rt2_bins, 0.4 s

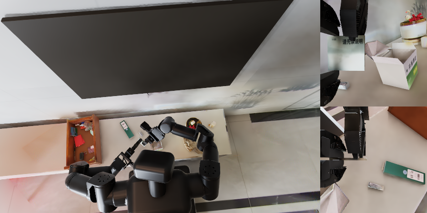R 315 92 159, -2 47 -88, 70 -63 -35, 5. L 336 131 130, 71 -61 -35, -11 38 -92, 69. Camera 50 -22 1456, 40 -3 -92, -10 -100 -1

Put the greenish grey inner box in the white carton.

0 128 128 129 128 128 128 255 128 128 128 128 128 128 0
